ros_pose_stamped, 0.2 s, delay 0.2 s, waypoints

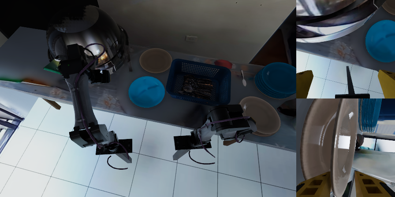R 83 -563 70, 42 -82 -40, 18 -35 92, 29. L 277 270 310, 45 -3 -89, -1 -100 2, 93. Camera -186 26 934, 47 -1 -88, -5 -100 -2
right_pose: {position: {x: 0.0826, y: -0.5629, z: 0.0696}, orientation: {x: 0.812, y: 0.196, z: 0.130, w: 0.534}}
right_gripper: {position: 0.0294}
left_pose: {position: {x: 0.2768, y: 0.2701, z: 0.3095}, orientation: {x: 0.973, y: -0.005, z: 0.229, w: 0.012}}
left_gripper: {position: 0.0930}

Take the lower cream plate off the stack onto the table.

right_pose: {position: {x: 0.0679, y: -0.5411, z: 0.0514}, orientation: {x: 0.847, y: 0.211, z: 0.124, w: 0.472}}
right_gripper: {position: 0.0403}
left_pose: {position: {x: 0.2767, y: 0.2701, z: 0.3096}, orientation: {x: 0.973, y: -0.005, z: 0.229, w: 0.012}}
